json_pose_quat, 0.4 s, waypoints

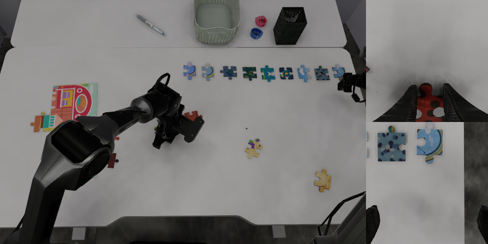R 503 -528 81, 37 1 -93, 3 -100 0, 99. L 346 31 13, -2 -5 -100, -89 46 0, 24. Camera -5 0 863, 42 0 -91, 3 -100 2
{"right": {"position": [0.503, -0.528, 0.081], "rotation": [0.002, -0.982, -0.013, -0.186], "gripper": 0.099}, "left": {"position": [0.346, 0.031, 0.013], "rotation": [0.022, 0.520, -0.854, 0.015], "gripper": 0.024}}

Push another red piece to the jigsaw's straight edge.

{"right": {"position": [0.502, -0.528, 0.081]}, "left": {"position": [0.358, 0.068, 0.010], "rotation": [0.024, 0.520, -0.853, 0.013]}}
